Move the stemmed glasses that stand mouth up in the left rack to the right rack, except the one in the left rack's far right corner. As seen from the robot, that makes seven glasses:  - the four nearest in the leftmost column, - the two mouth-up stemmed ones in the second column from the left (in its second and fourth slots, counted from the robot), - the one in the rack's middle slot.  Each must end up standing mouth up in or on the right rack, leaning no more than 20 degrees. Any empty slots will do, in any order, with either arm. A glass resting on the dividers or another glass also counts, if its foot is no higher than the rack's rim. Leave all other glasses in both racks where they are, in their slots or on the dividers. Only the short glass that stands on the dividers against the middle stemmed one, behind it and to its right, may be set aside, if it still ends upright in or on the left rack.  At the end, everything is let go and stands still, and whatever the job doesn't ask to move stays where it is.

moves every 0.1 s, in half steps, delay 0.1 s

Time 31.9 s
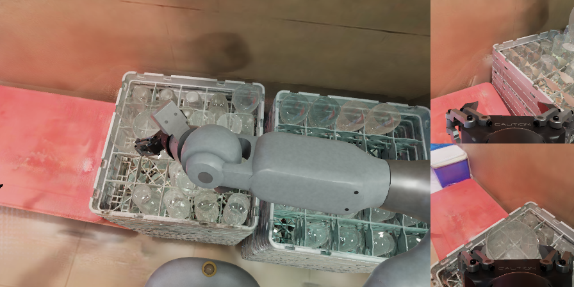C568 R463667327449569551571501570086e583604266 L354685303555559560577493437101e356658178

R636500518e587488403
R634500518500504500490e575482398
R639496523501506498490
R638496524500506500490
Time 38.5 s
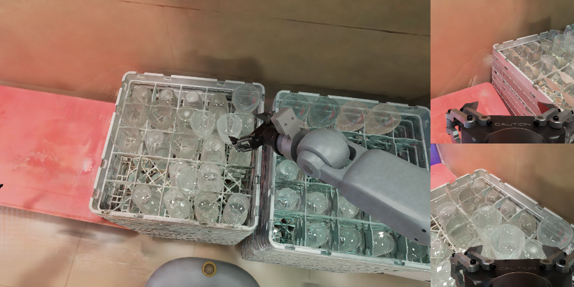C568 R508695339451569554574501567100e603605244 L354685303555559560577493437101e356658178

R358502484499490498500
R357502486500490500500
R359502488500492500500
R362502489500492500500
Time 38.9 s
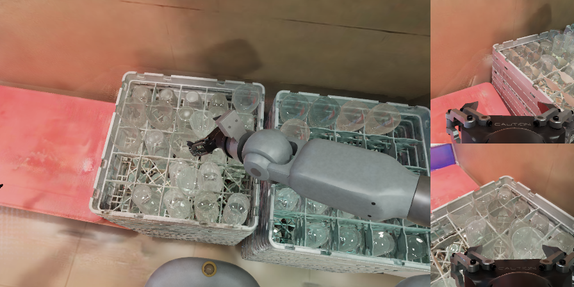C568 R483695337449569551571501570100e589603260 L354685303555559560577493437101e356658178

R360500492500494500500
R363502493500494500500
R361502493501494502500e403534563
R376520502e409552555
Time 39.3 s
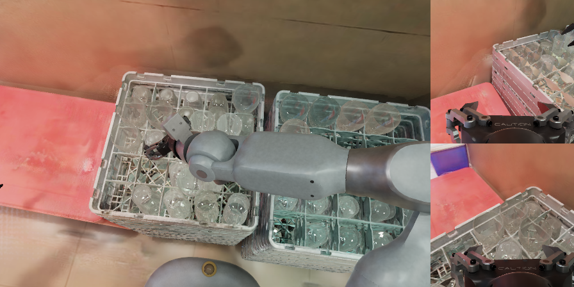C568 R454695335447569549568500573100e569605275 L354685303555559560577493437101e356658178

R388538507498496501500
R423554515
R450558522e455570525
R476554519e482572516
